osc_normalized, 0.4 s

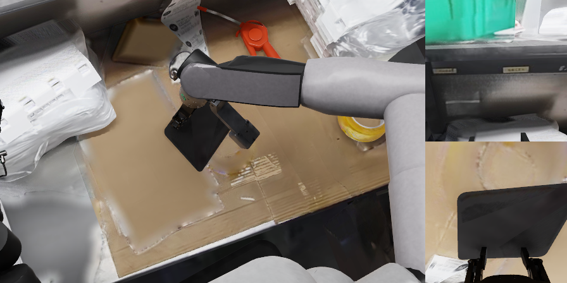R 486 -119 16, 21 9 -97, -39 92 0, 51. L 573 230 261, 96 -12 -27, -13 -99 -2, 70. Camera 102 23 1052, 27 -15 -95, -47 -88 0

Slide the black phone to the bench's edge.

[-0.248, -0.105, -0.008, -0.052, 0.136, 0.009, -0.40, 0.000, 0.000, 0.000, 0.000, 0.000, 0.000, -1.00]
